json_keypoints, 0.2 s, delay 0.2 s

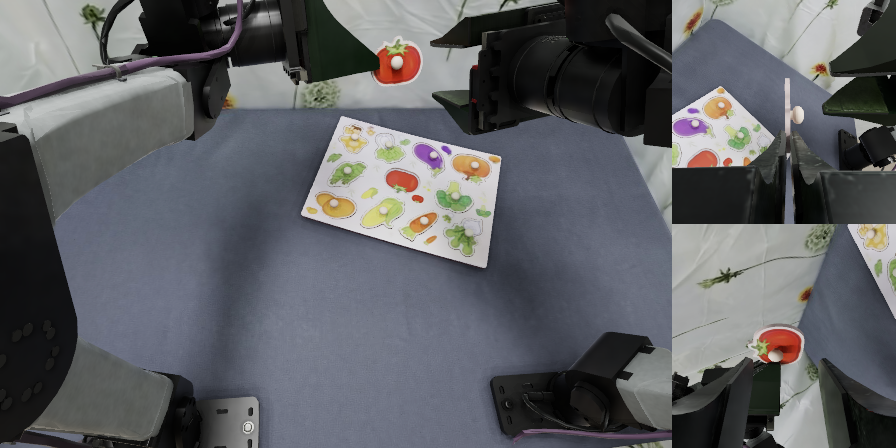R 304 -74 284, 82 16 -55, -54 -12 -83, 47. L 340 5 271, 16 -99 -1, -83 -14 54, 3. Camera -25 77 565, 48 -7 -88, -8 -100 4
{"right": {"points": [205.9, -93.1, 349.9, 322.3, -69.9, 311.8, 286.4, -78.2, 256.0]}, "left": {"points": [320.0, 123.0, 272.0, 330.3, 3.1, 277.1, 349.2, 6.3, 264.7]}}

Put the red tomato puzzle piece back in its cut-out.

{"right": {"points": [215.3, -54.8, 349.1, 332.9, -37.1, 312.2, 297.1, -43.7, 255.8]}, "left": {"points": [320.0, 123.0, 272.0, 331.6, 3.3, 276.4, 348.1, 6.1, 265.6]}}
